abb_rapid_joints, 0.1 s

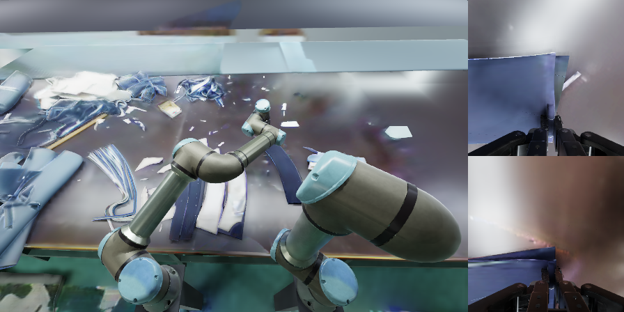R joints 52 -90 139 -130 -78 -127, 365 -346 33, 0 26 -96, -100 3 0, 9. L joints 51 -23 36 -125 -85 20, 848 -179 37, 34 -15 -93, 81 56 20, 9. Camera -93 1 915, 65 2 -76, 1 -100 -2
T_ROB_R: MoveAbsJ [51.7,-89.6,138.6,-130.3,-77.7,-127.2], vmax, fine, tool0;
T_ROB_R: g_MoveTo 8.8;
T_ROB_L: MoveAbsJ [51.2,-22.6,36.3,-125.0,-85.5,20.3], vmax, fine, tool0;
T_ROB_L: g_MoveTo 8.6;

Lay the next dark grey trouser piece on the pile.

T_ROB_R: g_MoveTo 0.5;
T_ROB_L: g_MoveTo 0.0;
